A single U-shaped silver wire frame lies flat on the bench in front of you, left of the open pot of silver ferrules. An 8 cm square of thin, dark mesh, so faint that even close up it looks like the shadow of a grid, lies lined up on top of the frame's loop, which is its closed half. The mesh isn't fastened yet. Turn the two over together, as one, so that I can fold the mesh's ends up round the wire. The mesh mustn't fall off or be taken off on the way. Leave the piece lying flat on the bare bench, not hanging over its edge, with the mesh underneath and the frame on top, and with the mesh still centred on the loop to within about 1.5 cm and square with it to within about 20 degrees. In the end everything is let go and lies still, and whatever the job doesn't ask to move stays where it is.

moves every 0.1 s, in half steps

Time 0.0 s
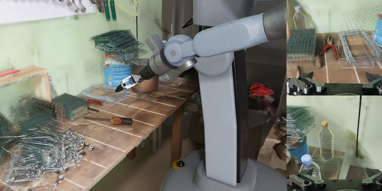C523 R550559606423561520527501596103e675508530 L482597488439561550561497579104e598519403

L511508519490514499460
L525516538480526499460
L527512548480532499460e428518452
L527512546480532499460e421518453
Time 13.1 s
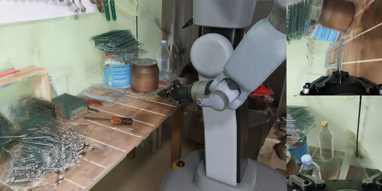C523 R550559606423561520527501596103e675508530 L513596479438533571540591492003e580498376

L464402511514492469498
L475410510514490471498
L492446508538478450498
L498474510561464431498
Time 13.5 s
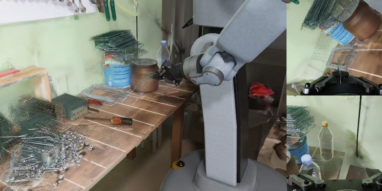C523 R550559606423561520527501596103e675508530 L508582480441538571568571519003e577486371

L501498502563460425498
L501498502563460425498
L501496502565462426498
L501496504564462428498
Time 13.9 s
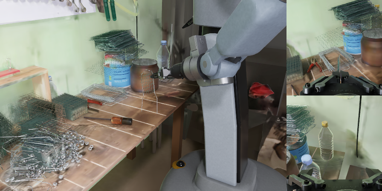C523 R550559606423561520527501596103e675508530 L508582479441538571578505563004e575486370

L501498504562462427498
L503500505565462426498
L501496504565462426498e490502498
L501498502568460422498e519500505
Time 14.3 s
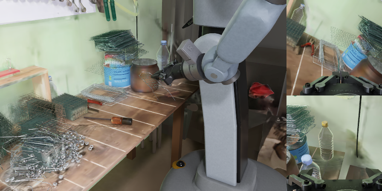C523 R550559606423561520527501596103e675508530 L508583480442538572542439567004e569487368

L498506500552466443498
L496516501536476466498
L496538501526480478498e548546529
L494554500526480480498e556558539
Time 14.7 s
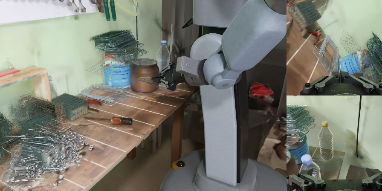C523 R550559606423561520527501596103e675508530 L508585480439535571514416553004e574491371

L492568498523480483498
L494576499520482485498
L499562498516486488498
L497560497518486488498
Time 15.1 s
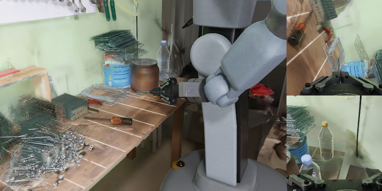C523 R550559606423561520527501596103e675508530 L507599480433530568496407537004e582504380

L496564501524482488498
L498548500515488491498
L500544498512492493498
L496542499517490492498
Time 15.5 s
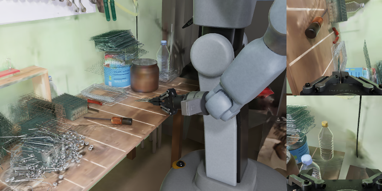C523 R550559606423561520527501596103e675508530 L506607480429526566488404526004e584512386

L498544501517488492498
L500530500510492494498e513524528
L500526502505496497498
L496522499504496501498
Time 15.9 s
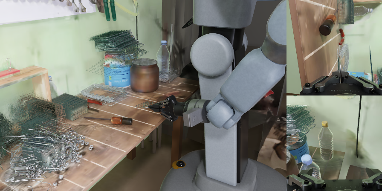C523 R550559606423561520527501596103e675508530 L506613481426523564483403516004e587519392

L496520499504496501498
L498520500504496499498
L500518502504496499498
L500514502
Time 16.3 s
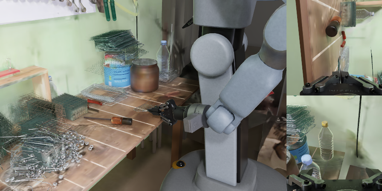C523 R550559606423561520527501596103e675508530 L505617481425521562483402513004e587522396

L501514502
L500514502
L500510502
L500506502
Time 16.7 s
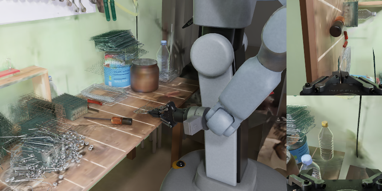C523 R550559606423561520527501596103e675508530 L505618481425521562483402513004e586523397

hold
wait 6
L500500500499500498514
L500500500495500495512
L502500499488500484509
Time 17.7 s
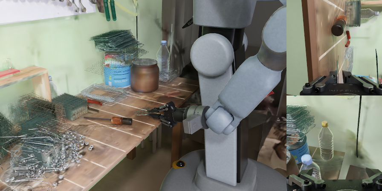C523 R550559606423561520527501596103e675508530 L506620481426527561478404516013e586522396

L500500498481500479500
L498492500483500479500
L498490500485500480500
L506490491491500487500
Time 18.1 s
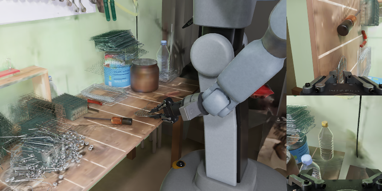C523 R550559606423561520527501596103e675508530 L507621480431545557464411527014e587515390

L512488487497500497500
L524492477
L527488474498504500500
L525472475495510497509
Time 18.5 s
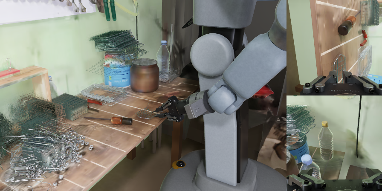C523 R550559606423561520527501596103e675508530 L511619476433548557463412530015e587509386

L520458480493514494509
L512444493495516495524
L507442498495518495520
L500462500497510497513
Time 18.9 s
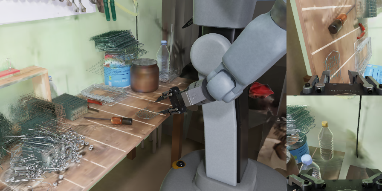C523 R550559606423561520527501596103e675508530 L514610474442553562463415537039e583499377

L498482501e503486495
hold
hold
hold
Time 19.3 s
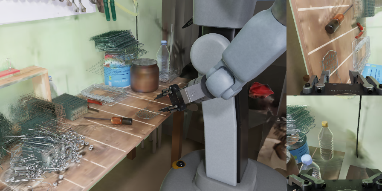C523 R550559606423561520527501596103e675508530 L514608474442553562463415537040e583497377

hold
hold
hold
hold
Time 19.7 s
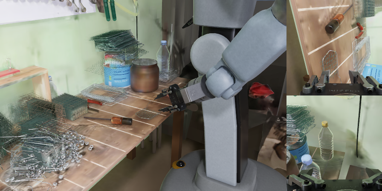C523 R550559606423561520527501596103e675508530 L514608474442553562463415538040e583497377

hold
hold
hold
hold
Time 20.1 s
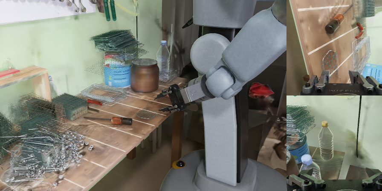C523 R550559606423561520527501596103e675508530 L514608474442553562463415538040e583497377

hold
hold
hold
hold
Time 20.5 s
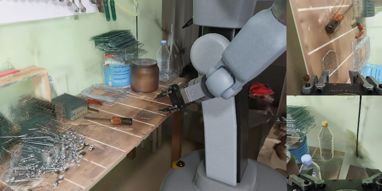C523 R550559606423561520527501596103e675508530 L514608474442553562463415538040e583497377

done
